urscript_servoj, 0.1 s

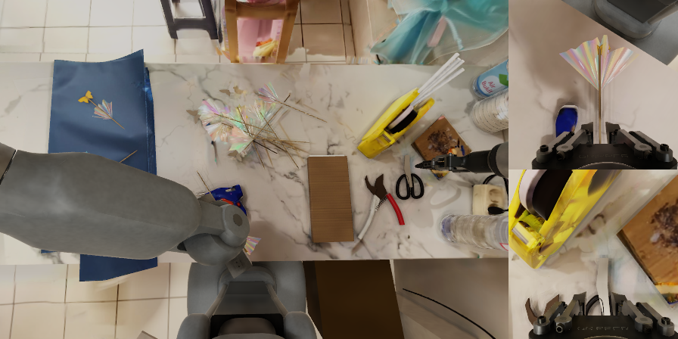R joints -126 -33 34 82 123 -33 -16, 405 -487 71, 10 20 -98, -5 -98 -21, 30. L joints 151 75 -71 -117 -23 34 33, 254 52 38, -1 -1 -100, -53 85 0, 16. Camera 295 2 720, 15 -3 -99, 0 -100 3
servoj([-2.2029, -0.5844, 0.5856, 1.4331, 2.1418, -0.5792, -0.2740]) # right
rq_move(181) # right
servoj([2.6294, 1.3168, -1.2374, -2.0423, -0.4022, 0.5951, 0.5765]) # left
rq_move(216) # left

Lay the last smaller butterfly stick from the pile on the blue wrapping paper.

servoj([-2.0438, -0.5977, 0.4890, 1.4913, 2.1552, -0.6249, -0.2795]) # right
rq_move(180) # right
servoj([2.6678, 1.3286, -1.2213, -2.0118, -0.3884, 0.5964, 0.5568]) # left
rq_move(214) # left
